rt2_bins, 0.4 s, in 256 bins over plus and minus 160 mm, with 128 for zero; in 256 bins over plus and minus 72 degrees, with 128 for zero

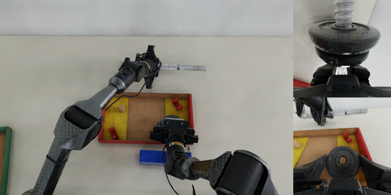R 296 -100 45, 76 -1 -65, -5 -100 -4, 93. L 551 -42 52, 56 -40 -73, 79 -3 62, 24. Camera 11 0 909, 42 0 -91, 2 -100 1

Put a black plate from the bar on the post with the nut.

0 128 128 127 128 128 128 120 128 128 128 128 128 128 255
